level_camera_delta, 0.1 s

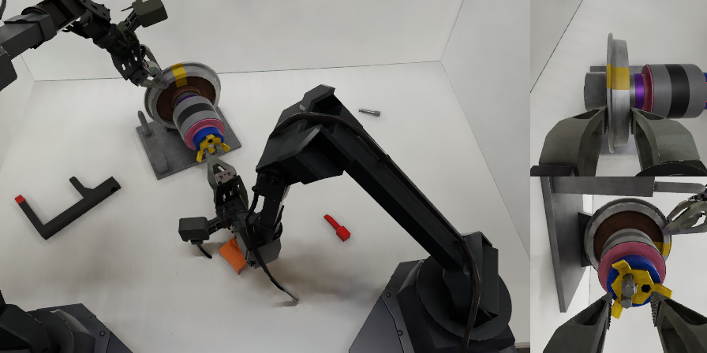R -106 611 441, -46 0 89, -3 -100 -1, 31. L -219 534 607, 45 87 20, 44 -2 -90, 23. Camera 715, -1 83 56, 100 1 0

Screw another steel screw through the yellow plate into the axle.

R497504504506500489501 L499501502500500501477
